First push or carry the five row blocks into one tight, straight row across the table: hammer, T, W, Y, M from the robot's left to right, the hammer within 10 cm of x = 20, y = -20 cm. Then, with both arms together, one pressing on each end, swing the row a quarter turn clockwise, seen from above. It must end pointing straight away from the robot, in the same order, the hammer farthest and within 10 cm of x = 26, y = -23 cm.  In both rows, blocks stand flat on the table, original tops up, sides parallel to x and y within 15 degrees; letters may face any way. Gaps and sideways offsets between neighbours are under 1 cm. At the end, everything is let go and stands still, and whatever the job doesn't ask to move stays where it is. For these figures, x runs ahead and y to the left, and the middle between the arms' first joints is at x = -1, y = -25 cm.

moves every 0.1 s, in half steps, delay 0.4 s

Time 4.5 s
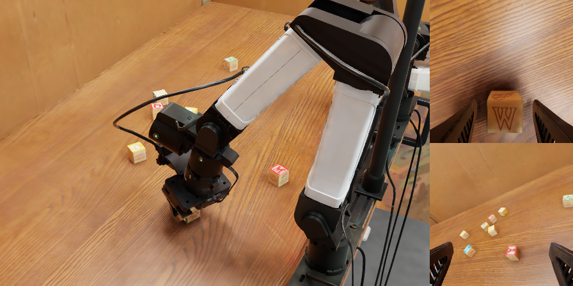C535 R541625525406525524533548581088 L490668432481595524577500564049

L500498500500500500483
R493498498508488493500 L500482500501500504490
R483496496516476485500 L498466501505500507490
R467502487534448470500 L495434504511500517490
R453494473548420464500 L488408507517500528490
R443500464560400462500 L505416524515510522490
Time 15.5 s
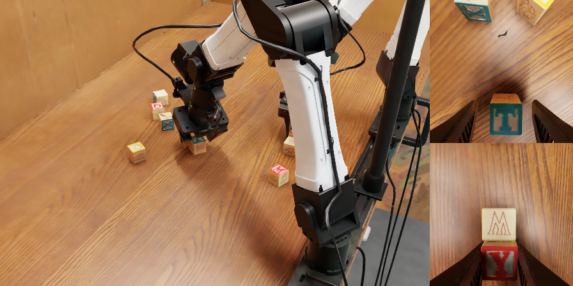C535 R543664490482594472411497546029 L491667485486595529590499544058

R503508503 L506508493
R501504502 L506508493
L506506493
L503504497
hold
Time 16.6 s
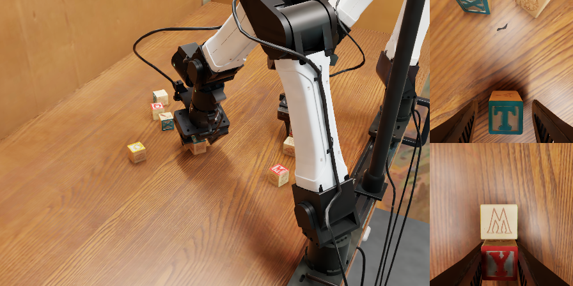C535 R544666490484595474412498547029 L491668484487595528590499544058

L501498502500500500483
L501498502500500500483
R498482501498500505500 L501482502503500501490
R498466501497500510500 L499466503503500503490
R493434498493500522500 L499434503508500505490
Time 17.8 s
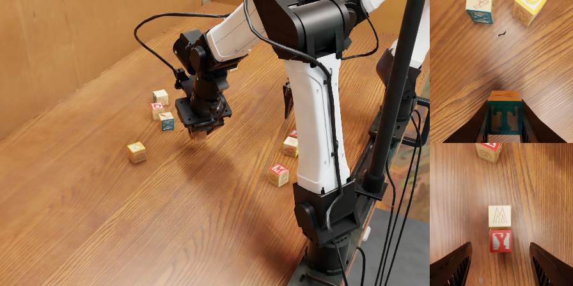C535 R546654492474592472414491550057 L492659483485594531590500543030

R520496557494524507500 L665496471507602502490
R512508536497512508500 L652508472507594502490
R509510512496502506500 L612514479507572502490
R508508499 L582514484508552499490
R503502497497496503500 L545502495511532500490
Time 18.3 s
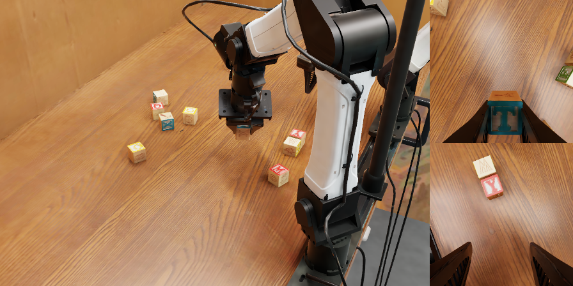C535 R557648509471593476435499576057 L518654474501594533600501495030

R503502497 L529492502510520498490
R503502497 L520486507510514498490
R503502497 L516484509510510498490
R501502497 L515484507510510498490
R501500497 L515486507510510498490
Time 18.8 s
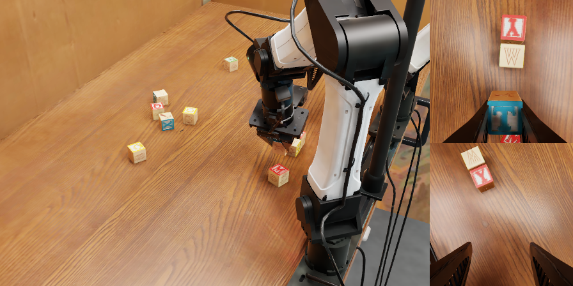C535 R558649512469592477438499579057 L534658469513595529592500461030

L513488506508508499490
L510494503504504499490
L504498500
hold
hold
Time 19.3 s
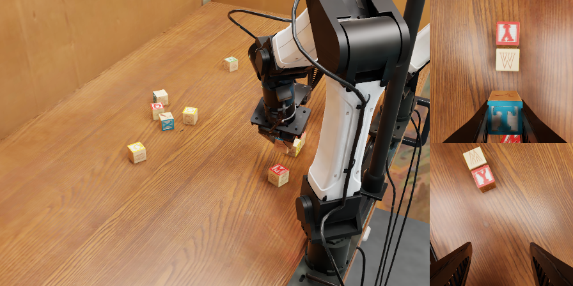C535 R558649512468592476438499578057 L535657469514594532590501457030

hold
L499514503
L500528504496500500490
L501544504489500500490
L504558500484500498490
L505554507487498499490
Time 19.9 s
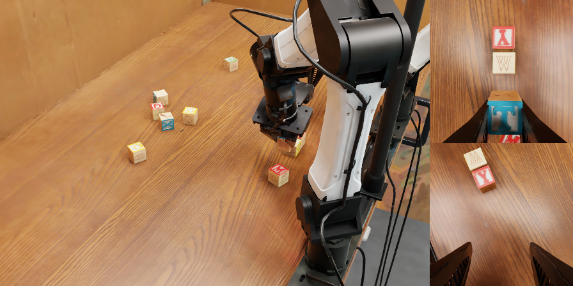C535 R558649512468592476438499578057 L536657470515593533590501456030

L506546510491498499490
L504536511494496500490
L503528507494494500490
L499522503494494500490
L497518497492494501490
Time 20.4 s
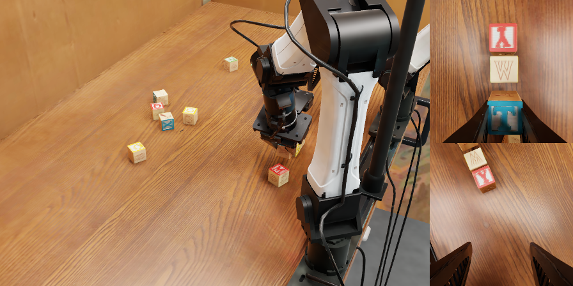C535 R558649512468592476438499578057 L537663472516594531589500454030

L494516496492494501490
L494516496494494502490
L494516496494494502490
L494516496492494501490
L496514495492494501490
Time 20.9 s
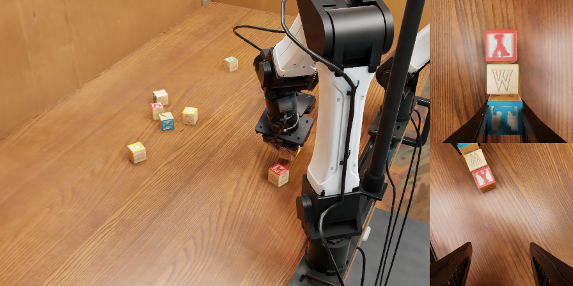C535 R558649512468592476438499578057 L539666474517594531588500453030

L495508498
L496500501
hold
hold
L499496503
L500496504
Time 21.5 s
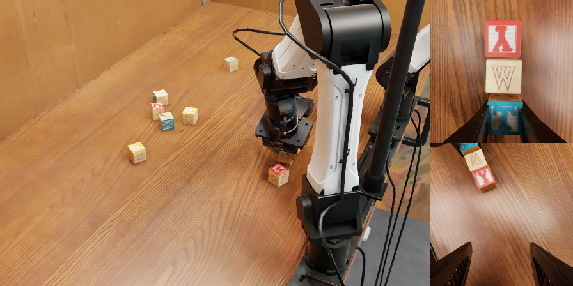C535 R558649512468592476438499578057 L538668473516595529590499456030

L498496505
L498496507
L500496504
hold
hold
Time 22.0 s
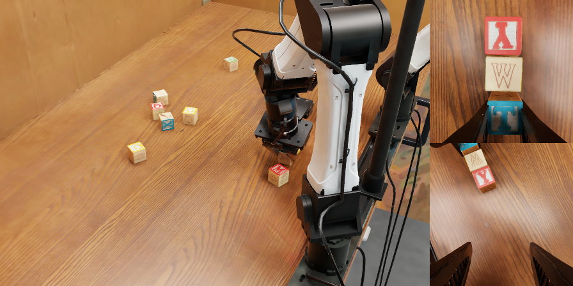C535 R558649512468592476438499578057 L538668473515595528590498456030

hold
L500500500502502499514
L500500500502502499514
L500500500500500500511
hold
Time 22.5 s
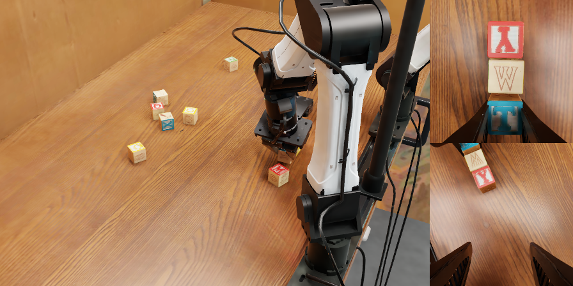C535 R558649512468592476438499578057 L538668473515595528590499456030

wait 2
L500484500504500500500
L500468500509500501500
L500438500515500501500
L501412502522500502500
L480422514520494501500
L460440524515488499500
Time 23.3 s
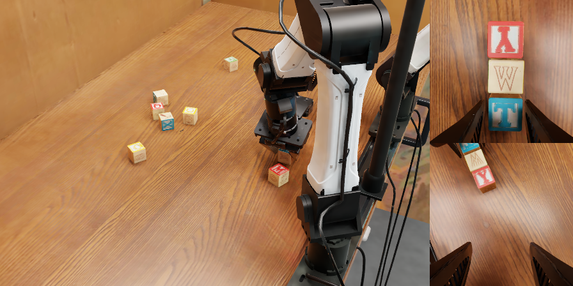C535 R558649512468592476438499578057 L538667473515595528590499456042

R490490480 L414456544509472496500
R478478459 L378462557509462496500
R455472416 L359472567509454495500
R434468390498508501500 L355484564506452493500
R422472376498518501500 L355490564505450492500
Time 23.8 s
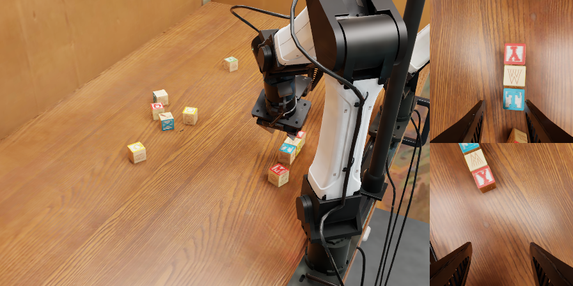C535 R558649511468592476438499578057 L534655476512592538592504460042

R419478373497526497500 L353494565506448493500
R417492373498530494500 L350500562506446493500
R416500371499530496500 L348508560506444493500
R420504381500526500500 L356516555504448494500
R424508390499522503500 L368522546504450494500
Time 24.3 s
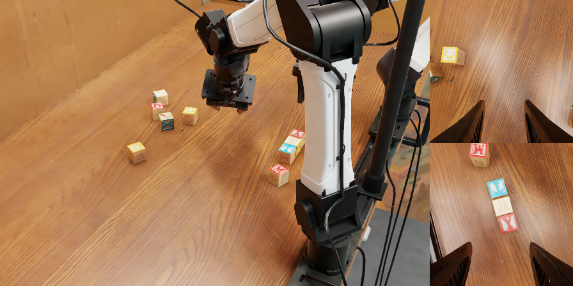C535 R549646490469591473429496570058 L505650492501589546599505489042

R440510420500518504500 L403522531503462497500
R454510442500514504500 L431524516501470497500
R470500466498510505500 L459516505499480498500
R475490475498506507500 L472508500500486500500
R479484480497504508500 L478502498501490502500
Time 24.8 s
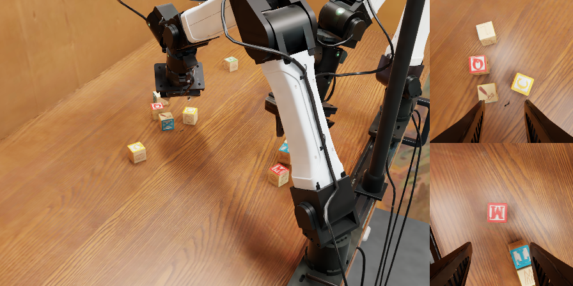C535 R536651465472593475434500575058 L478652507489587548598501520042

R479484480498502507500 L481502495501492502500
R479484480497500508500 L481502496501492502500
R481486479498500507500 L481502496501494502500
R486490486 L483502496
R492494490 L489502498
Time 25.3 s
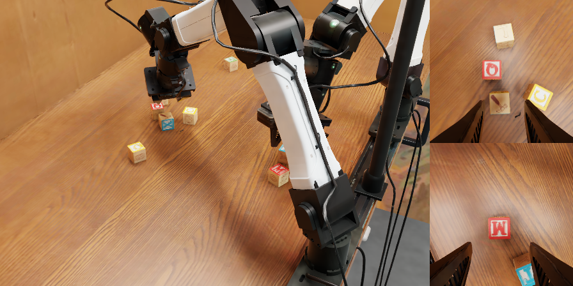C535 R534653461471593478438500578058 L474654509487587547596500528042

R494496496 L496502500
R497498497
hold
hold
hold
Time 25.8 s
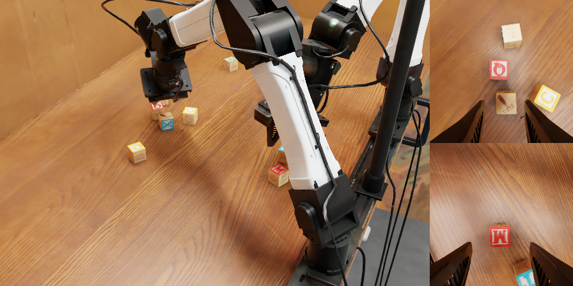C535 R531652459468592477438498579058 L471654508485587547595500530042

R495512493500496500500
R491524488500492500500
R497542493504492494500
R504554499506492489500
R504556500508494488500
R504552500507494491500
R504536500504496494500
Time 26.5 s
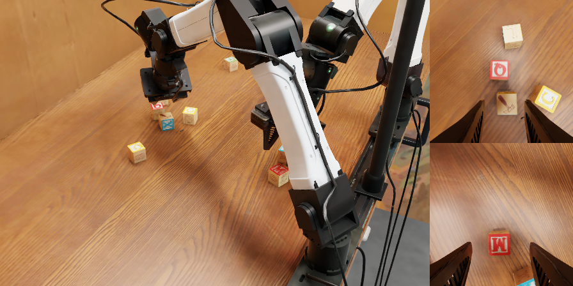C535 R529654458468592477438498579058 L471655508485587547595500530042

R504524500502496495500
R505514502503496497500
R505510502
R503504501
R504502500
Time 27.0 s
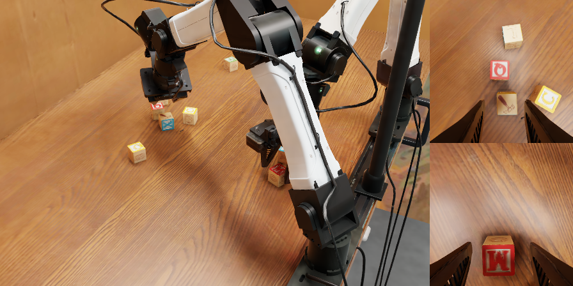C535 R529664458474595481437498578058 L471654508485587547595500530042

R504502499
R504502499
R504502500
hold
hold
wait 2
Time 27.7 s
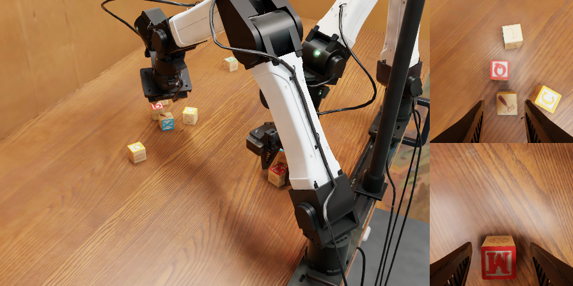C535 R530665458475595481437498577058 L471654508485587547595500530042

hold
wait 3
R503502501499500498460
R503502501499500498460
R503502501499500498476
R503502501499500498484
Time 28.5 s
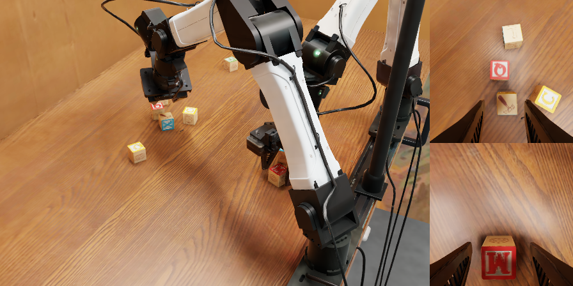C535 R530665458475595482436498577058 L471655508485587547595500530042

R501502502499500498484
R501502502500500500484
R501486502499500503490
R501470502498500505490
R499438503492500512490
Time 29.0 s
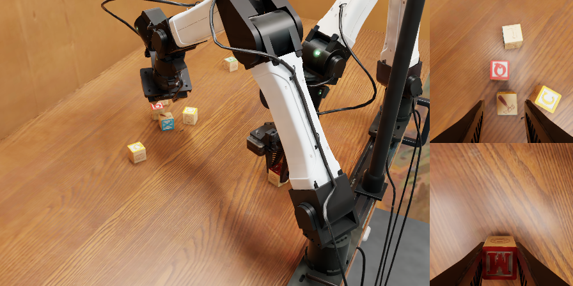C535 R530665457475595481436498577029 L471654508485587547595500530042

R493408498486500520490
R503410518488496520490
R517432545496490512490
R541458591503478507490
R554470625505468509490
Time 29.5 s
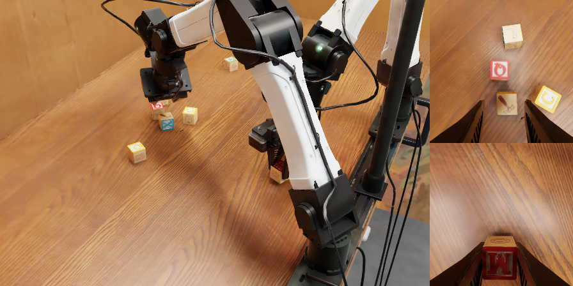C535 R530661458473594480435498576029 L471655508485587547595500530042

R562482639505458513490
R564492634504448516490
R562510618506446515490
R558520600504444516490
R542524565503450514490
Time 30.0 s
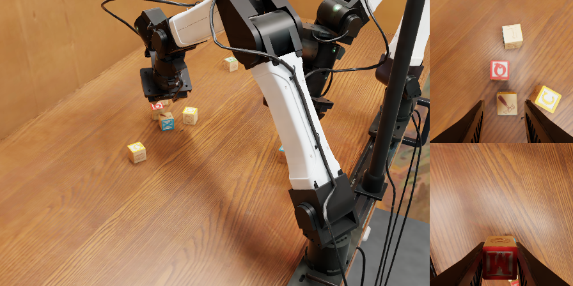C535 R537649474470592477431496572029 L471655508485587547595500530042

R530524538501456515490
R517514511500468511490
R513508499498480507490
R509504495497488503490
R509504495496494501490
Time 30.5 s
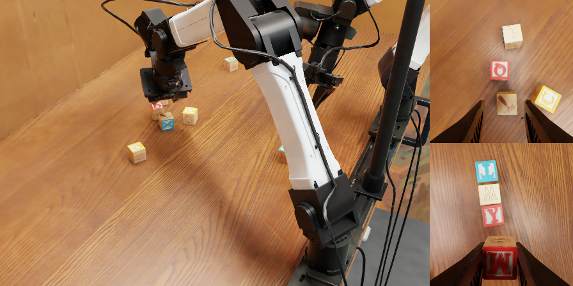C535 R547652500471592474418491556029 L471655508485587547595500530042

R507504495
R507504497
R506504498
hold
hold
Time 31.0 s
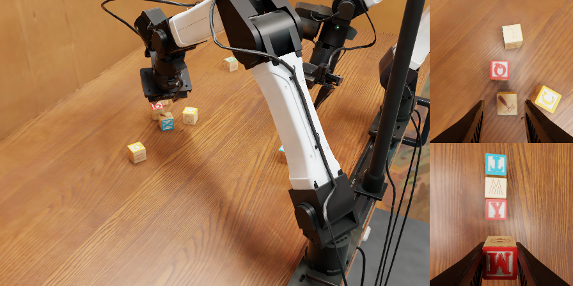C535 R548653501471591471412487546029 L471655508485587547595500530042

hold
hold
R496514501500502496490 L504512499497496497500
R492528501503502490490 L509526495492492495500
R492544497502502482490 L506544493491492493500
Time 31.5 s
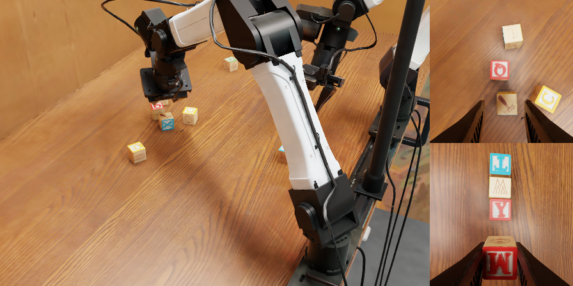C535 R549654500471591469412488546029 L471655509485587547595500530042

R499552496504502477490 L502558495489494494500
R498546490505502481490 L502560495490496495500
R495538487505502485490 L501554497491496499500
R492526486505504490490 L498534501494498500500
R498522488505504490490 L499524498494498502500
R497512493504504494490 L500514500
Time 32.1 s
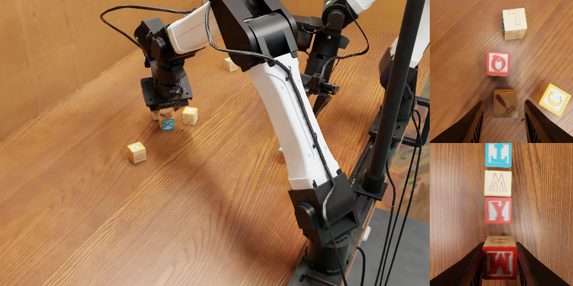C535 R548660500478592469411494546029 L472662507488589543594497533042

R499508498505504496490 L498504501
R498506501505502496490
R500506500
R500506500
R500506500
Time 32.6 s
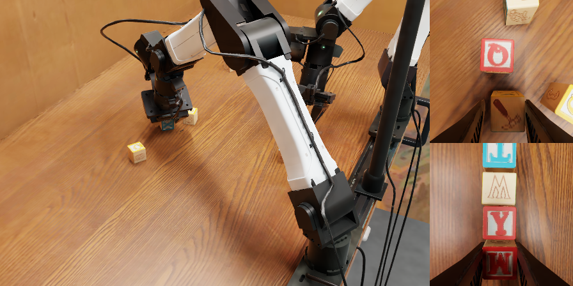C535 R547664497482593469411498546029 L472668507489591541594497533042

R498504501
R496502501
R496500501
hold
hold
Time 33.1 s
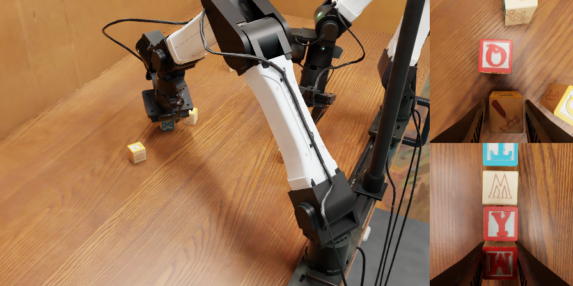C535 R547665497483594470411499546029 L472668507488591540594498533042

R496500501500500500522 L502500499499500498470
R496500501501500502522 L500500500499500498470
R496500501501500502514 L500500500500500500483
R496496501 L500500500500500500483
R497496499 L500502500500500500483
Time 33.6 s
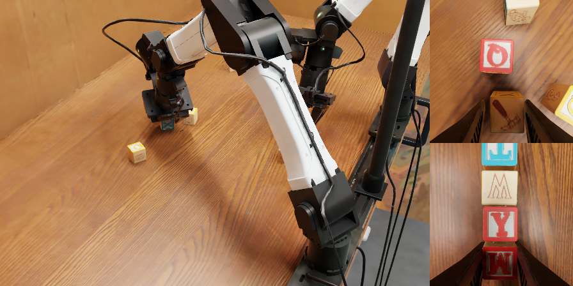C535 R547665497484594471412499547032 L472668507487591540594498534036

R497496499
R505488513494500502500 L500484500
R512480525490500502500 L500468500503500501490
R520470546482498503500 L500436500508500503490
R517462556476494509500 L499404503512500508490
R505466545478490515500 L515396490512506508490
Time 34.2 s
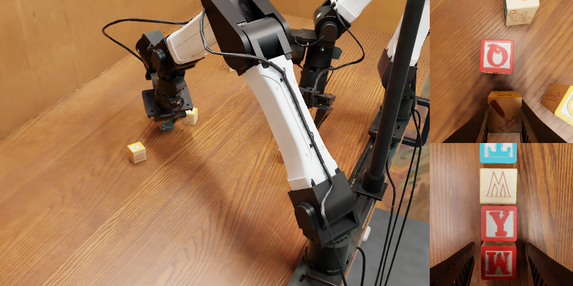C535 R547665498484594471412499547050 L472668507487591540594498534030

R497476527483486517500 L533396481514514510490
R497486508489486515500 L578416451509530507490
R494488502492490512500 L615436430508546505490
R493490498495492508500 L637448422508558505490
R495492498496496506500 L640448425513562506490
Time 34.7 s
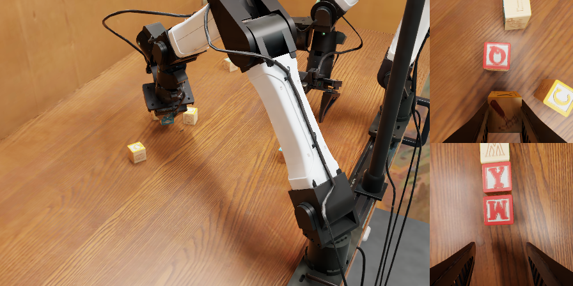C535 R553662508485592463414507551050 L473662506487590541594499534030

R496492500495498504500 L640456425514564508490
R496492500 L642466424515566507490
R496494500 L643476422515566505490
R496496500 L643484422515566505490
L633492428512560504490
